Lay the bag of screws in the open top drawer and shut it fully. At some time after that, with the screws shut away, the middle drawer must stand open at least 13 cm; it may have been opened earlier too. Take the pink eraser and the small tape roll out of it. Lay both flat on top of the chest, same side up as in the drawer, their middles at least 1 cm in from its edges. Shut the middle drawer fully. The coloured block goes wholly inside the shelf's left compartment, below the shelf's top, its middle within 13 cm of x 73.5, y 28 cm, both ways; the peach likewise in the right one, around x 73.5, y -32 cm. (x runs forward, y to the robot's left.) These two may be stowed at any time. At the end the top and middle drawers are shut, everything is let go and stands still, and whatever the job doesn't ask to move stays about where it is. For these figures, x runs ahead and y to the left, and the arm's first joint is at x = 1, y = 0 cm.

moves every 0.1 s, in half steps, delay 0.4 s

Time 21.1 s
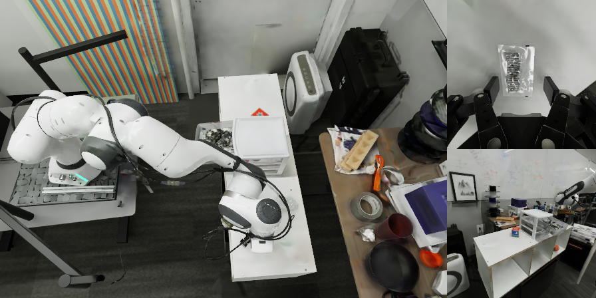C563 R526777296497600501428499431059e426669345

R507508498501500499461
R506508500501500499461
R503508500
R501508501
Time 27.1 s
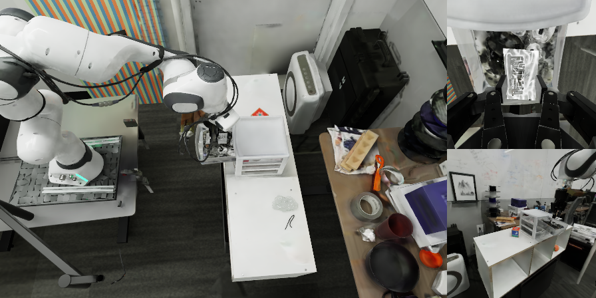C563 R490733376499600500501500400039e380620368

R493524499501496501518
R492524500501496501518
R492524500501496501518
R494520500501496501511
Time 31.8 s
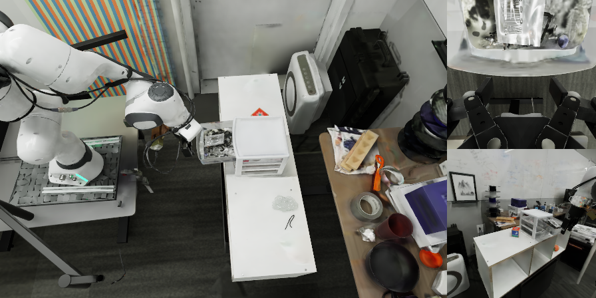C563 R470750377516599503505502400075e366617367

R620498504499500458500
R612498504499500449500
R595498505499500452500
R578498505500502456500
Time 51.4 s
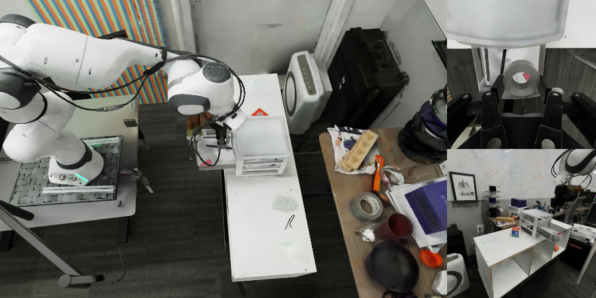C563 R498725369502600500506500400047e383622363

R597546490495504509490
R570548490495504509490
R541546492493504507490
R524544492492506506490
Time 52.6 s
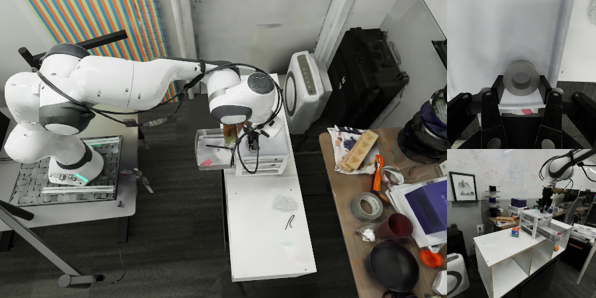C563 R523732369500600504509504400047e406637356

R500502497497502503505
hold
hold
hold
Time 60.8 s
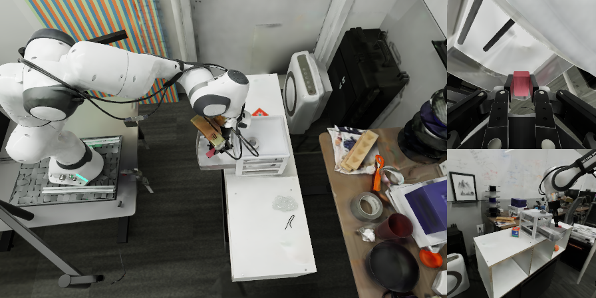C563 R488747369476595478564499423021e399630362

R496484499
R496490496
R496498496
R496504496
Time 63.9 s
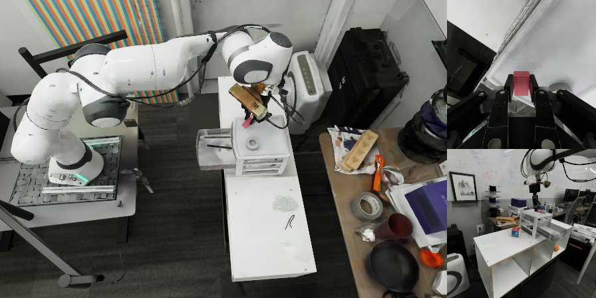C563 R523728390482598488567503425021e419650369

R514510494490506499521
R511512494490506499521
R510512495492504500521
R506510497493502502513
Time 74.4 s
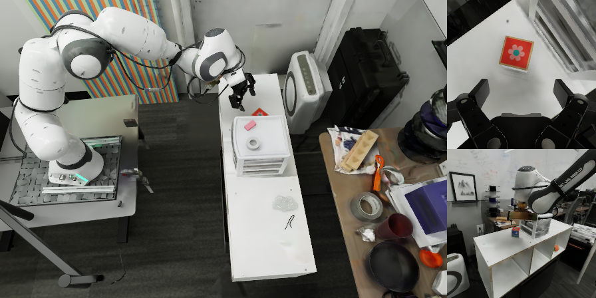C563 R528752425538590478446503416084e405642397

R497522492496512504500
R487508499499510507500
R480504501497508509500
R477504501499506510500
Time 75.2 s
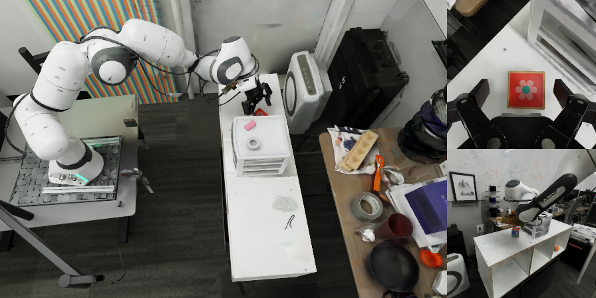C563 R541761419540585466431503427084e414657404

R494502497
R498502496
R498500496
hold
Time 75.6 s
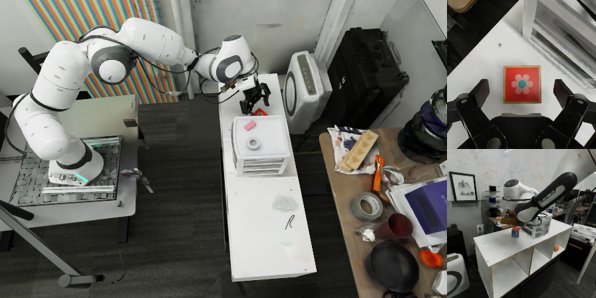C563 R539762420536586465429501429084e414657405

hold
hold
hold
hold
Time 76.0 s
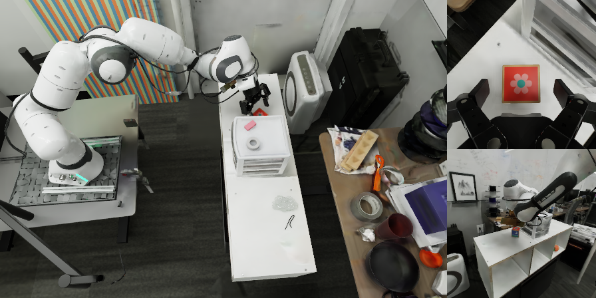C563 R539762420536586465429500429084e414657405

hold
hold
hold
R503516503
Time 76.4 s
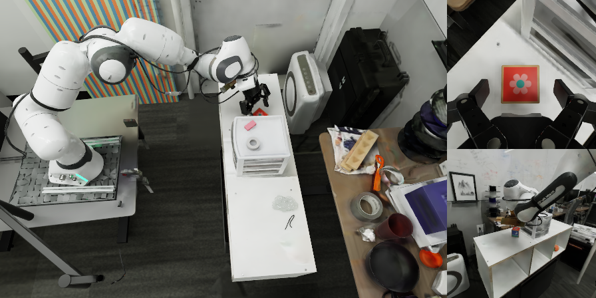C563 R538762420535587464430500429084e414657405

R504534504
R506548506500498500500
R510558507
R510558507
R511554505
R514538505
R517522505
R517510505503502494460
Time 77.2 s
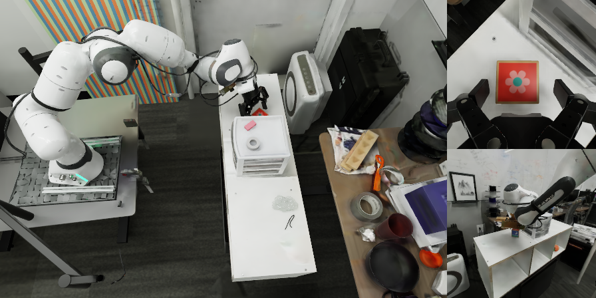C563 R537767419534587464430498429084e414659406

R519504507503502494460
R517504505503502494460
R517504505503502494460
R516506504503502497460
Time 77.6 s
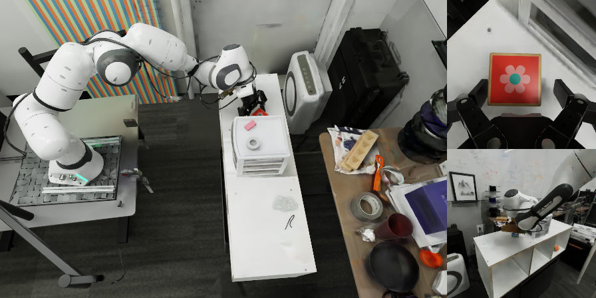C563 R536773419534587464431497428083e415662406

R513506501503502497460
R510506501501502499460
R504506501501502499460
R501506501
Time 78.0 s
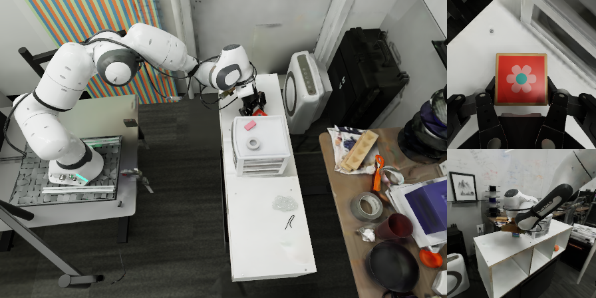C563 R537772420535587465431498428058e415662406

R499506501
R497508500
R497508500
R490496505
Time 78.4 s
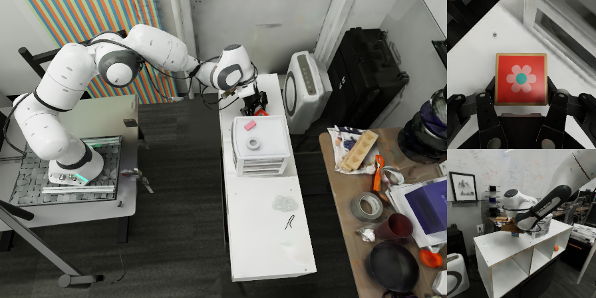C563 R539772420536586465430500428058e416663406

R483484509
R473464513
R462446519
R458438521
R454430514
R459440503
R462452491
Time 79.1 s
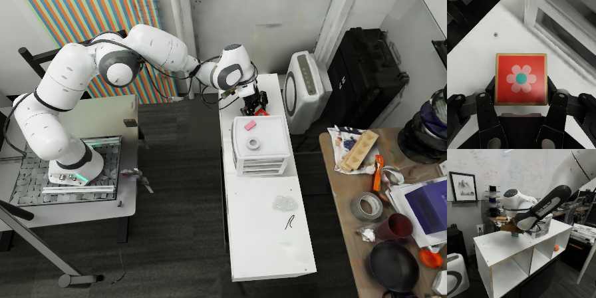C563 R539772421536587465430501428058e416663406

R467462485494502503490
R470468482494502503490
R473470485494500503490
R474468487494500503490
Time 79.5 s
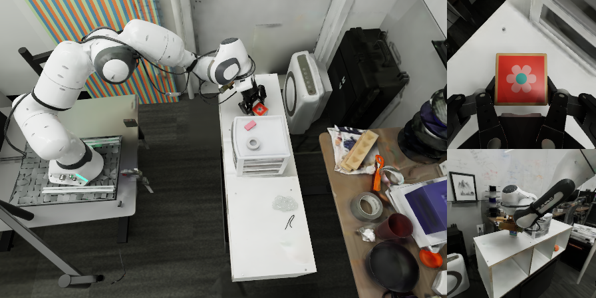C563 R537767425537587467431503428058e414660407

R477468486494500503490
R483474489
R490482493
R496494496
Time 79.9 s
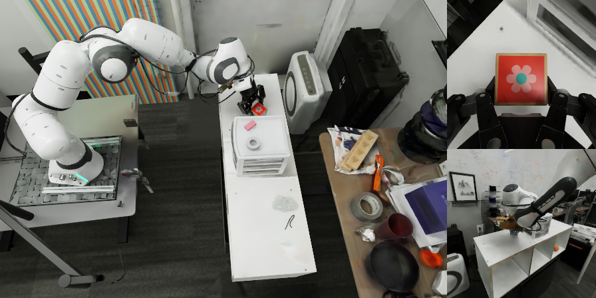C563 R536767424537587467430502428058e413658407

R501504499
R506508500
R507506501
R509504503
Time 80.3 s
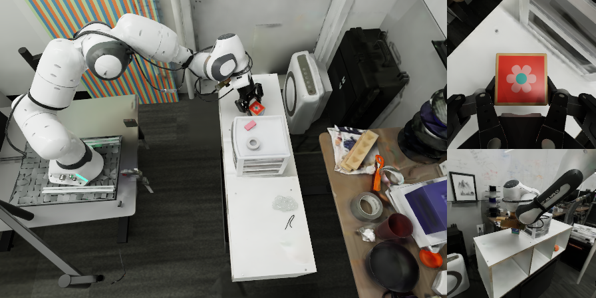C563 R533762423536587465430500428058e411654406

R510504504
R510504504
R510504504
R510504504
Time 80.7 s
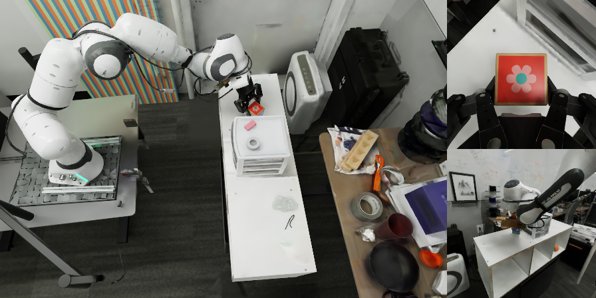C563 R532763423535587465430499428058e410654406

R510502504
R509502503
R506502503
R504500501
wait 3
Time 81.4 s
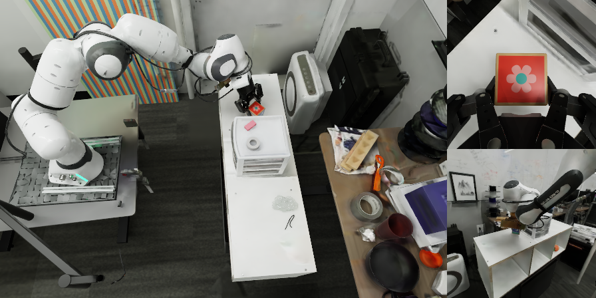C563 R533763423536587465430499428058e411654406

hold
hold
R483498509501494501490
R467496521503488506490
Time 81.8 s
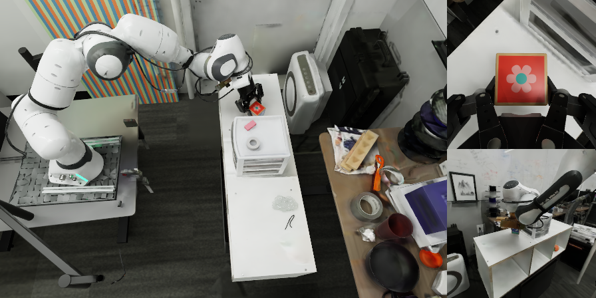C563 R533763423536587465430500428058e411655406

R433492541505476510490
R400484559506466514490
R363474574508456518490
R337464582509448522490
R320460585509444522490
R313458584511442524490
R310466582509438525490
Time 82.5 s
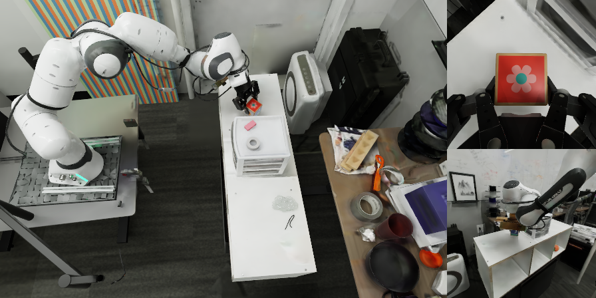C563 R528764429536588470437499422058e409652406

R311474577509436525490
R329500564511438524490
R350524551512440522490
R383570527513444512490
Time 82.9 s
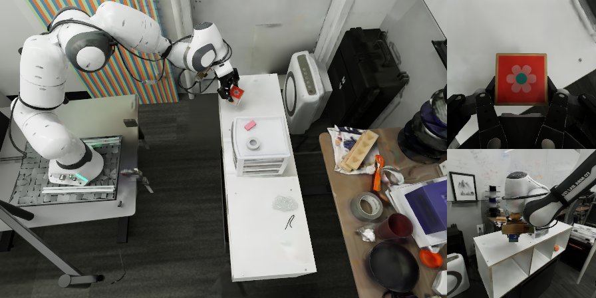C563 R508760444533593482459497409058e400641403

R410608511513448504490
R438642493511454500490
R460666484510456495490
R478676479508458494490
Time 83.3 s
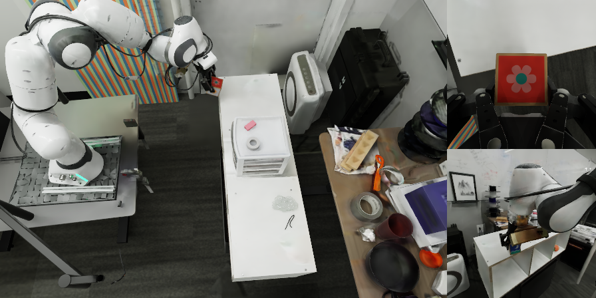C563 R486761457527596494488497401058e394634399

R490682479508458491490
R494680483507458490490
R498680490507458490490
R513676498508456488490
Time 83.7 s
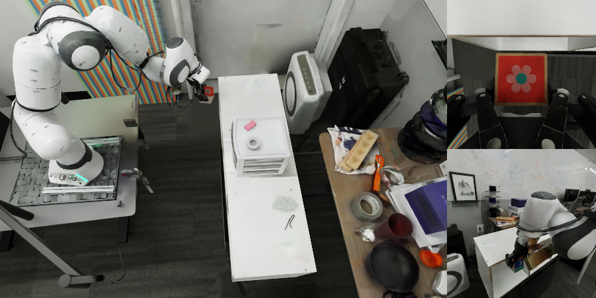C563 R477781457527596505510503401058e399639402

R526676502507456487490
R561664505499474480490
R591654506494492475490
R622624514488508469490
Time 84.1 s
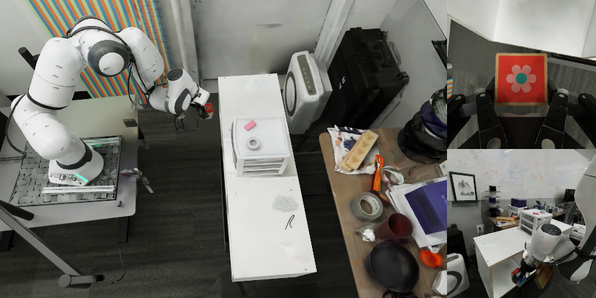C563 R475807452528595514528506404058e409657410

R639598527485516466490
R638572534494520472490
R634556530504524479490
R615544521511524486490
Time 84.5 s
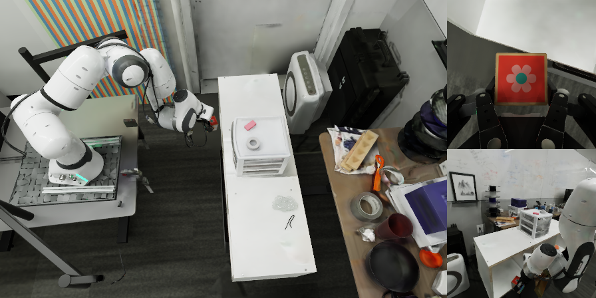C563 R483831448533593515537502407058e415680418

R601536507515522490490
R576536501513516495490
R555538500508512497490
R533530503506508500490
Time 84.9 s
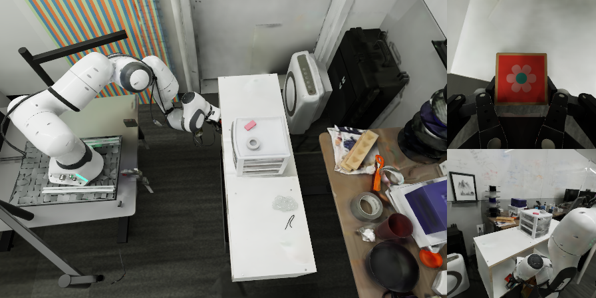C563 R500842452545589509528495404058e412700424

R517520508504506501490
R507510510504506501527
R504504507501506501527
R503504503501506501527
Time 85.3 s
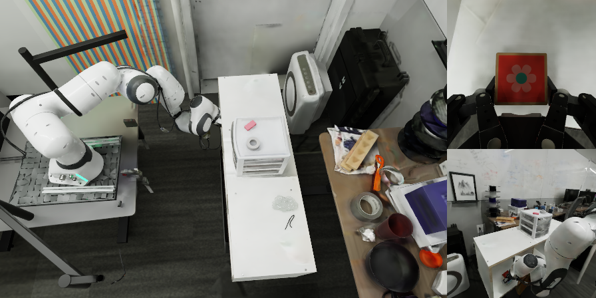C563 R511846452549587510522498402058e415709419

R501506499501506501520
R499506499501504501511
R499504499
hold
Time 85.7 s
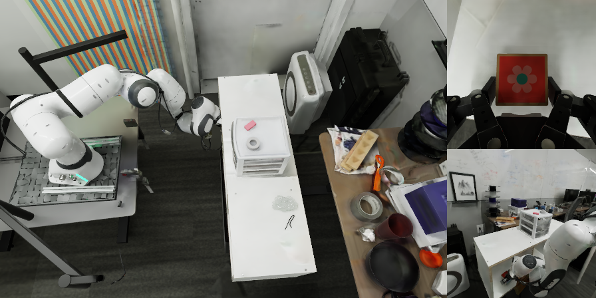C563 R512847453549586510522499402069e415712418

hold
hold
hold
hold
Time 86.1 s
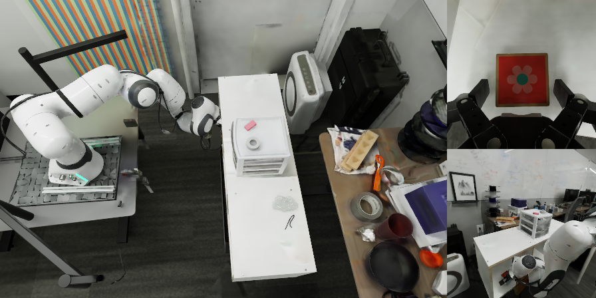C563 R512848453549587510520500402085e415713418

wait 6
R487490496
R474482495
R450464489
R426446485
R405428479497498503500
R389416472497498506500
R376410465495498511500
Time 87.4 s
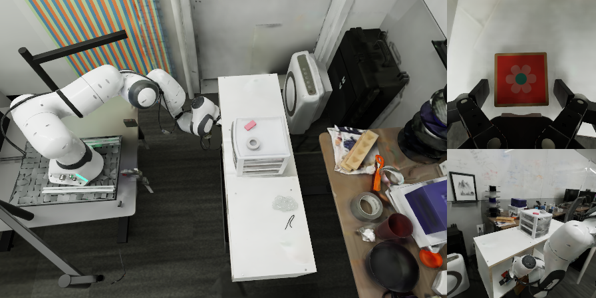C563 R511848453549587510520500402085e415712418

R369406458495496517500
R373412457493494519500
R379418462495492520500
R399430467496492516500
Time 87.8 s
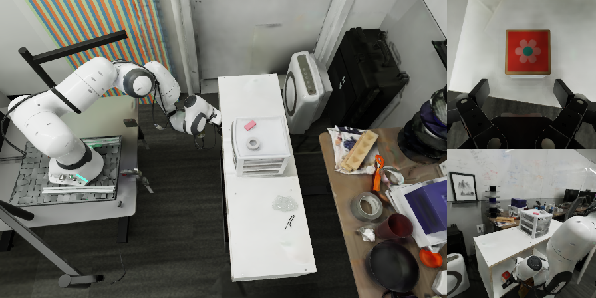C563 R501843453547587511522501403085e412703423

R414440474496492513500
R440456479497492509500
R457468484500494506500
R471476487
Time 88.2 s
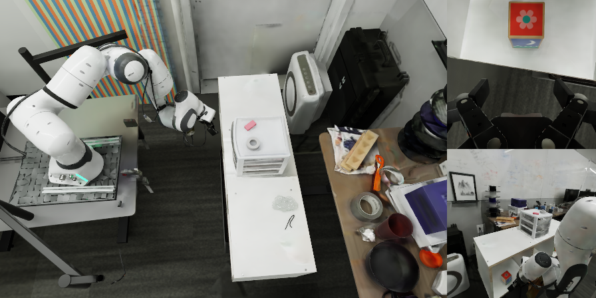C563 R487834449540591509523500403085e409688426

R478482488
R483482492
R484482493
R489482495
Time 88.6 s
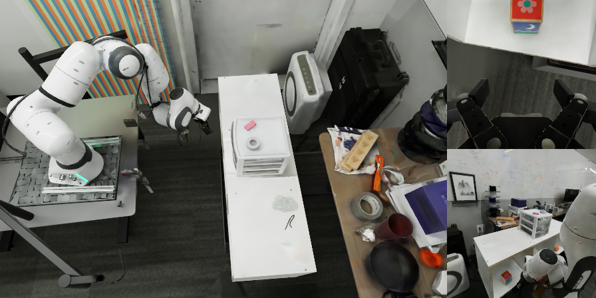C563 R480830447537593509525500403085e408680425

R494486494
R498492496
R501496496
hold
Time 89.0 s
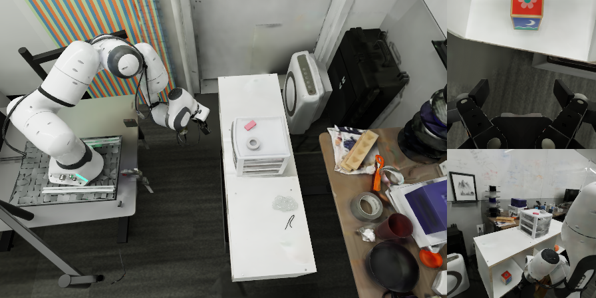C563 R479829447536593510526500403085e408679425

R503504500
R504504501
R504504501
R503504503
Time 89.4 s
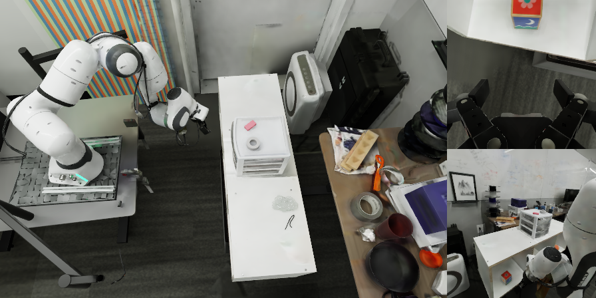C563 R478827446536593510526501404085e408677424

R504504501
R504504501
R503504503
R504504501
R504504501
R503504503
R503504500
R503504500
R501504499
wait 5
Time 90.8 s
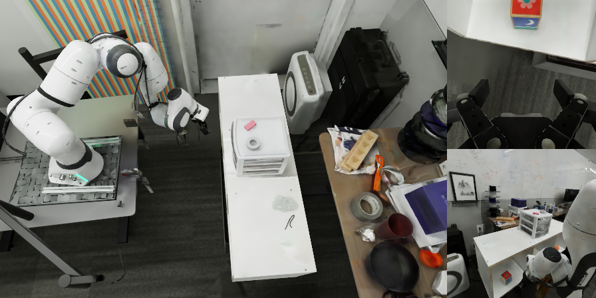C563 R478828446536593510527500404085e408677424

done
